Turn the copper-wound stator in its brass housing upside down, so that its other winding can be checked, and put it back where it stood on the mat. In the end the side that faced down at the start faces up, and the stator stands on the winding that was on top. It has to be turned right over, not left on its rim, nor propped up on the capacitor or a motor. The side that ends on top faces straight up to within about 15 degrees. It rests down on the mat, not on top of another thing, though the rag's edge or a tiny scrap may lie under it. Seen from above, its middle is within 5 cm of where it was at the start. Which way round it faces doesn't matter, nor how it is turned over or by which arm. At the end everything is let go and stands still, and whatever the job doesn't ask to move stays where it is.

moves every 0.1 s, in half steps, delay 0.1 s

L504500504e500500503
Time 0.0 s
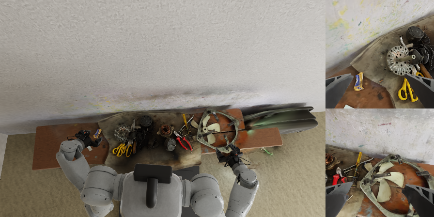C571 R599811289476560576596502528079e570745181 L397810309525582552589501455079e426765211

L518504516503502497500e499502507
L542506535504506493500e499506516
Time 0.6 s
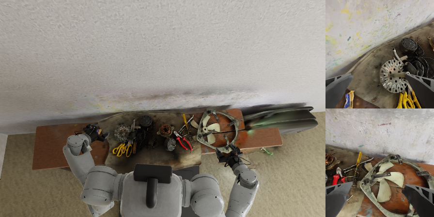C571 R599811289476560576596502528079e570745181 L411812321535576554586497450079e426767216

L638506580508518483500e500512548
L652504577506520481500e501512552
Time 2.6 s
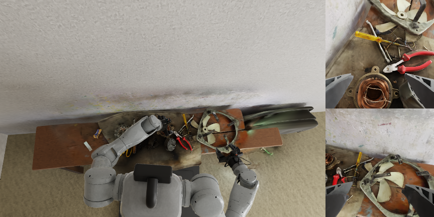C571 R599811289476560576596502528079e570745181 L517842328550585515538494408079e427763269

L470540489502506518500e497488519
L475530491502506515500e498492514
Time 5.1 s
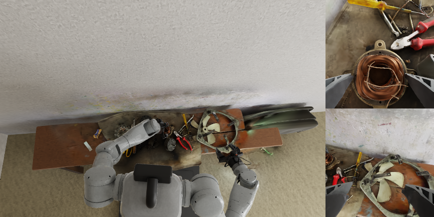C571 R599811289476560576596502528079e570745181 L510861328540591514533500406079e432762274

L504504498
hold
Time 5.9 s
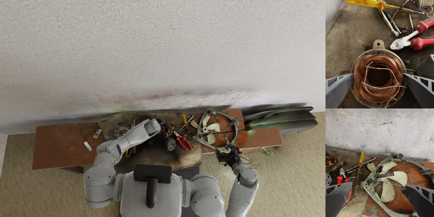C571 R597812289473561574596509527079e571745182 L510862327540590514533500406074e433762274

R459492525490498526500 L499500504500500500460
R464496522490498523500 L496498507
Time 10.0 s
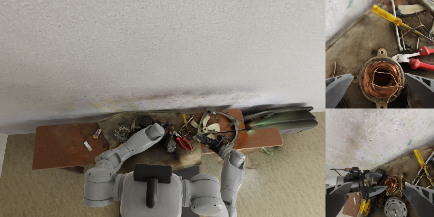C571 R562812306432540562556582509079e574758201 L512852326533590528565500424078e431767262

L501502496
hold
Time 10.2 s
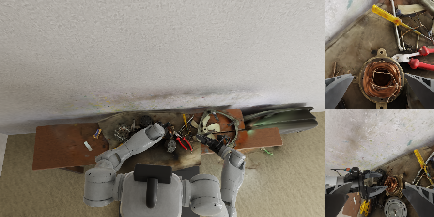C571 R562812306432540562556582509079e574758201 L513852326533590528565500424078e431767262

hold
hold
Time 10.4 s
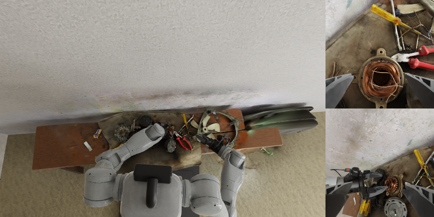C571 R562812306432540562556582509079e574758201 L513852325533590528565500424078e431767262

hold
L498508496
L498514493
L498526490
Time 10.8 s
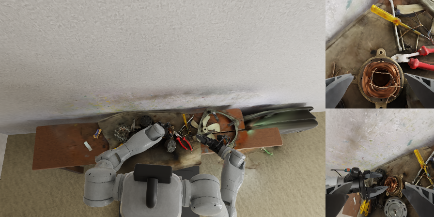C571 R562812306432540562556582509079e574758201 L513853325533590528565500424078e431767262

L499534489500502500500
L501534490
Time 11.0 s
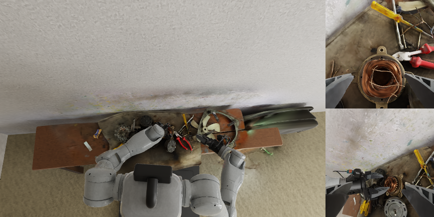C571 R562812306432540562556582509079e574758201 L512855325533590528565500424078e432767262

L500532494
L503524497
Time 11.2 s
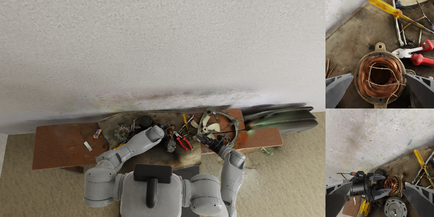C571 R562812306432540562556582509079e574758201 L512859324533590528564500423078e433767262

L500522497
L501514499e505496512
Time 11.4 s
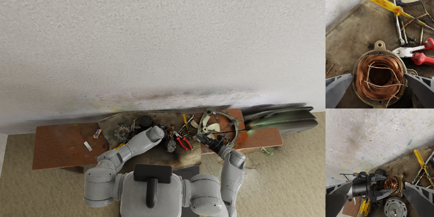C571 R562812306432540562556582509079e574758201 L512861324533590528564500423079e434767263

L503510500e503496511
L499506501
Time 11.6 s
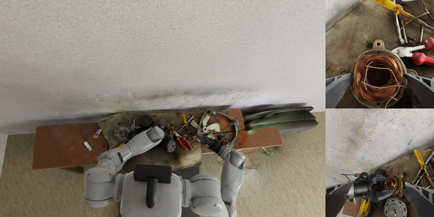C571 R562812306432540562556582509079e574758201 L513862324533590528564500424079e434767263

hold
hold
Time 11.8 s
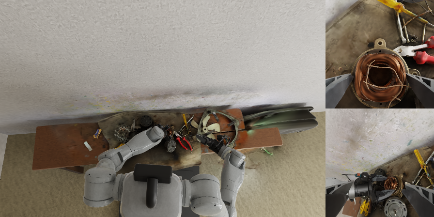C571 R562812306432540562556582509079e574758201 L512863324533590528564500423079e434767264

hold
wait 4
L500500500499500501460
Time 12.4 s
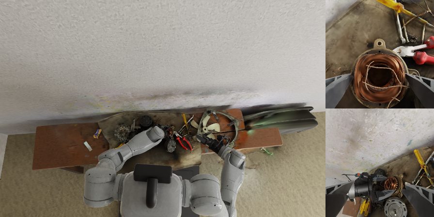C571 R562812306432540562556582509079e574758201 L512863324533590528564500423079e434767264

L500500500499500501460
L499500501500500500460
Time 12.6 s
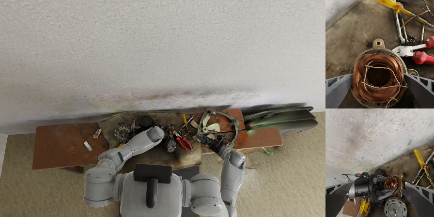C571 R562812306432540562556582509079e574758201 L513863324533590527564500423073e435767264

L499500501500500500460
L499500501500500500460
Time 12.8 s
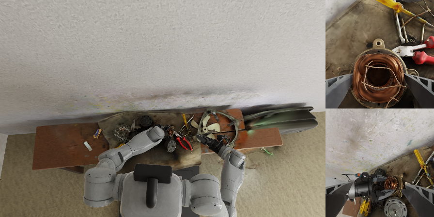C571 R562812306432540562556582509079e574758201 L513863324533590527564500423073e435767264

hold
L499494501
L500488503
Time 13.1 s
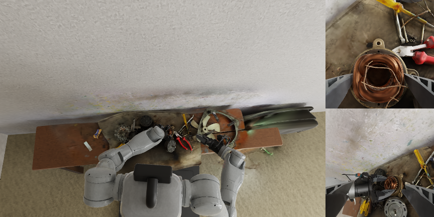C571 R562812306432540562556582509079e574758201 L512863324533590527564500423073e434767264

L502480507
L508470512
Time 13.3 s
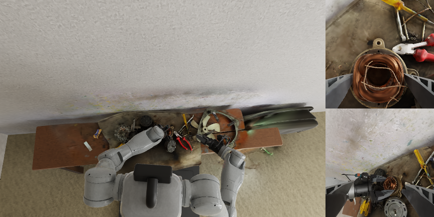C571 R562812306432540562556582509079e574758201 L511863323532591526564500423073e434767264

L511464515
L511460521
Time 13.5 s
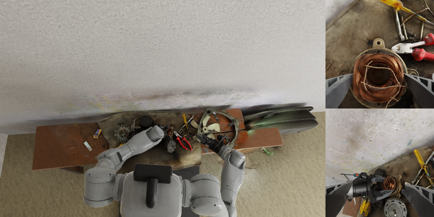C571 R562812306432540562556582509079e574758201 L511861323531591526563500423073e433767264

L510464522
L508470521
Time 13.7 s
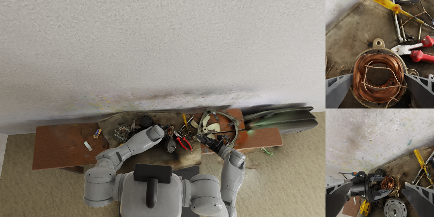C571 R562812306432540562556582509079e574758201 L512859323531591526563500423073e432766264

L507478517e492494512
L507482517e495494512
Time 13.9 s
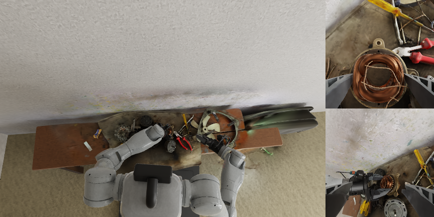C571 R562812306432540562556582509079e574758201 L512857324532591526564499423073e432766265

L508486512
L512488505
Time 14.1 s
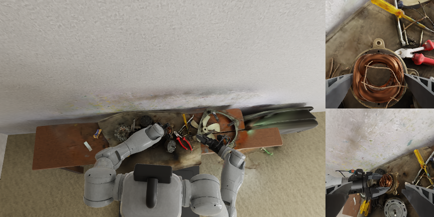C571 R562812306432540562556582509079e574758201 L511856325532591526564500423073e431766266

L512490505
L510490507
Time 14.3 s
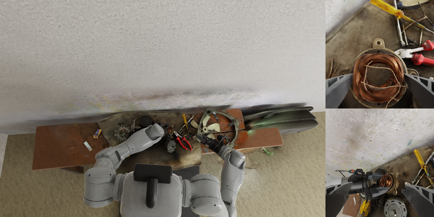C571 R562812306432540562556582509079e574758201 L511856325532591526564500423073e431766266

L509492505
L507494504
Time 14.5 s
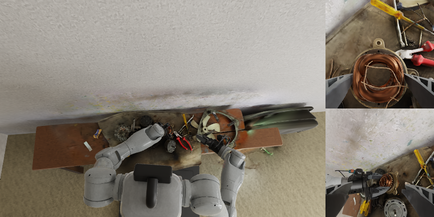C571 R562812306432540562556582509079e574758201 L512856325532591527564500423073e431766266

L506496503
L503498503
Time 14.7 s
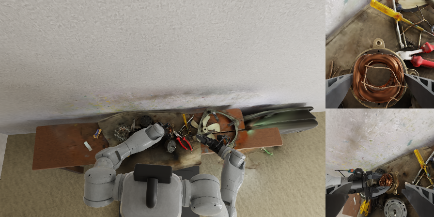C571 R562812306432540562556582509079e574758201 L512856325533591527564500423073e431766266

hold
hold
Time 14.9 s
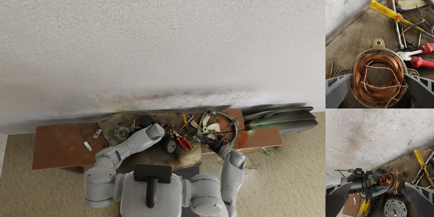C571 R562812306432540562556582509079e574758201 L512855326533591527564500423073e431766266

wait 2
R493498507499500504500 L500490500499498499490
R488494513498502511500 L499478499496498496490
R477494523498502523500 L496464502490494491490
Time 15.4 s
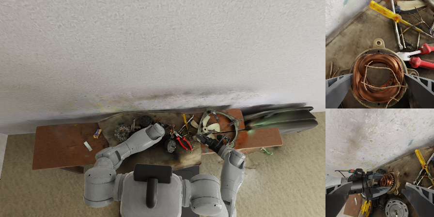C571 R562812307432538562554584508079e574759202 L513854325533591526564499423073e431766266

R470494527497502530500e506510529 L492460503485490487490
R476498521497502521500e511504523 L493452505482488481490
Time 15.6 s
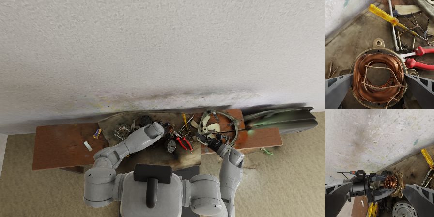C571 R559810309429531563546589507079e574760204 L513850325536590523566493425073e429765266

R484506509496500510500 L495446503477486477490e465488509
R486506506498500511500 L492444506475484474490e462484509
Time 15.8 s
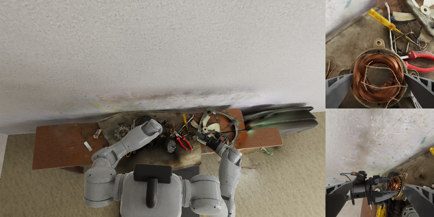C571 R557810311427527563540592506079e574760207 L513845324542589517568482429073e426765266

R485504508498500511500 L489444509476484473490
R482504508498500511500 L491448508477484472490
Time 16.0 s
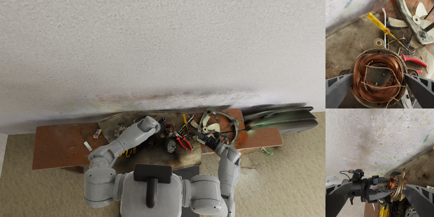C571 R555810312426525563536593506079e574761208 L513840324550586511569469435073e423763266

R482502508499500513500e512498511 L490452502476484470490
R481506507498500511500e516496509 L489456498474484469490e462484501
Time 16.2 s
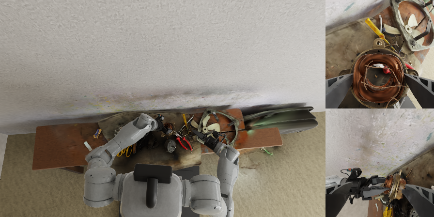C571 R553810313425521563531595506079e574761209 L512835325558581507568456442073e420763266

R480512504495498509500 L489456501476482470490e458482502
R479508505498500511500 L489462501479484470490
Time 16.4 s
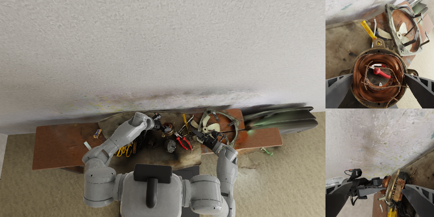C571 R551811314424519563527596505079e575761210 L511830325567574504566443451073e416761265

R478506507499500513500 L494462495478486467490
R473506506498500511500e505500510 L489464501478484467490
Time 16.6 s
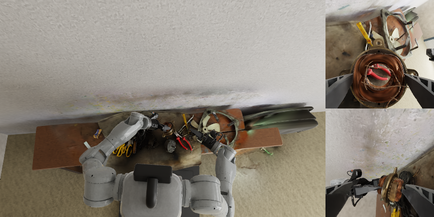C571 R549811314423516562523597504079e575762211 L511826324574567502561433459073e413760265

R472504507498500511500e508500509 L485468502478482467490e470488492
R472510502498498509500 L487470502480482466490e471488493
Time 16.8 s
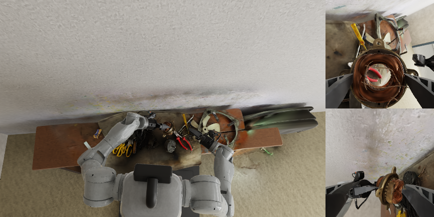C571 R546811315423512563518598504079e575762213 L510822324582557502555423468073e411760263

R472508504499500510500 L487476496481486467490
R469506507498500511500 L491478492481486464490
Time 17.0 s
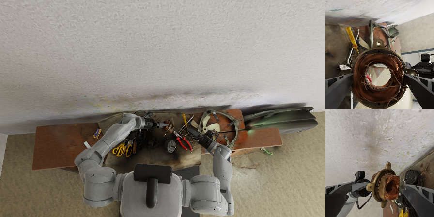C571 R544812315422510562515599503079e574762214 L509819325588547504547415476073e409759262

R466506508498500511500 L489478498482484463490
R445504513498498517500e488510519 L485476505482482463490
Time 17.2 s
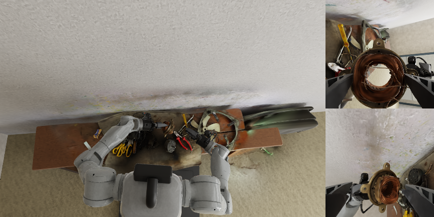C571 R540812316422507562511599503079e573764215 L509817323593536505536408483073e409759261

R423504517497498521500e480514525 L488476505484482461490
R429506514497498516500 L492480503487484467490
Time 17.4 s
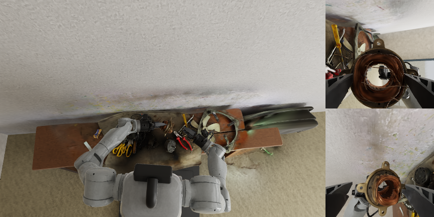C571 R535812318422501562504600502079e571765217 L508815324597524509525404490073e409760259

R445504510499498510500 L492484503488486471490
R465502509499498507500 L493486505492488476490
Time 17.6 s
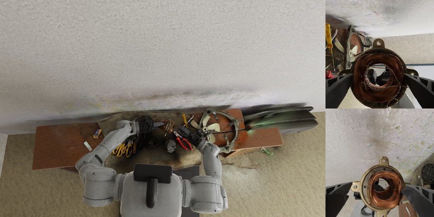C571 R528812319421498562499600502079e568766219 L507814324598514513515401495073e410761257

R475502507 L493488505495490482490
R489502503 L493490505497494489490e499498504
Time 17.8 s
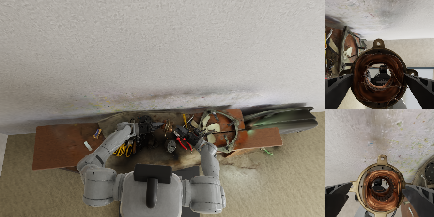C571 R524812320421496561496600501079e567767220 L507813324598508517509400497073e411762256

R496502499e507498501 L496492504498498493490e496496507
Re510496501 L499494499
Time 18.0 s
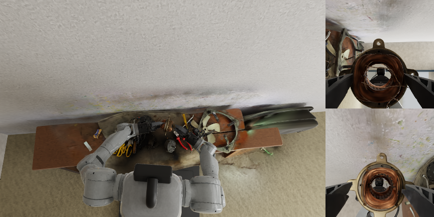C571 R523812320421495561495600502079e567767220 L507812325598506519506400498073e411762256

R500504497 L500496497
R501504499 L500494497
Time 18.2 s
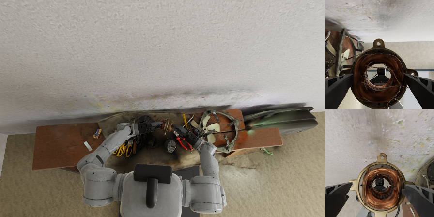C571 R523812320421495561495600501079e567767220 L506813325598506518506400498073e411762257

R501504499 L500494497
L499496499
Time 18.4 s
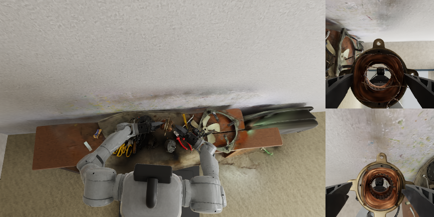C571 R523812320421496561496600501079e567767220 L506812325598505518506400498073e411762257

L500498500
hold
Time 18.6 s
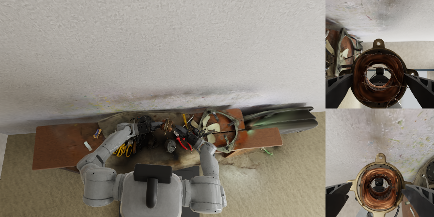C571 R523812320421496561496600501079e567767220 L506812324598505518505400498073e411762257

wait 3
R492502503
R486506506497500500500
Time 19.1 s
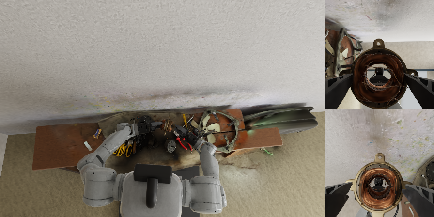C571 R523813320421496561496600501079e567767220 L506812325598504518505400498073e411762257

R479502508
R475500510
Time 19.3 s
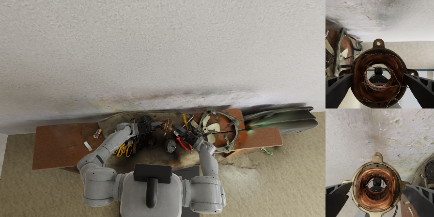C571 R522814321421498561497600500079e567767221 L506812325598504518505400498073e411762257

R471496509e499500507
R471496509e502500507
